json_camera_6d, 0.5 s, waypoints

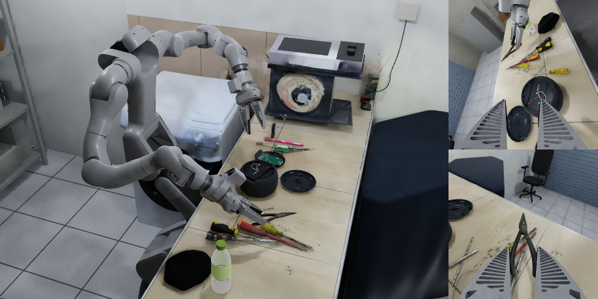R 125 231 1608, 76 50 42, 19 43 -88, 52. L 127 -86 1872, 24 95 -20, -77 31 56, 64. Camera 1230, 0 -83 -56
{"right": {"position": [0.125, 0.231, 1.608], "rotation": [0.623, -0.747, -0.232, 0.194, 0.435, -0.879], "gripper": 0.052}, "left": {"position": [0.127, -0.086, 1.872], "rotation": [-0.592, -0.020, -0.806, -0.770, 0.309, 0.558], "gripper": 0.064}}

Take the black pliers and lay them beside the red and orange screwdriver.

{"right": {"position": [0.127, 0.323, 1.607], "rotation": [0.695, -0.579, -0.426, -0.052, 0.550, -0.833], "gripper": 0.012}, "left": {"position": [0.127, -0.087, 1.872], "rotation": [-0.592, -0.019, -0.806, -0.770, 0.310, 0.558], "gripper": 0.065}}
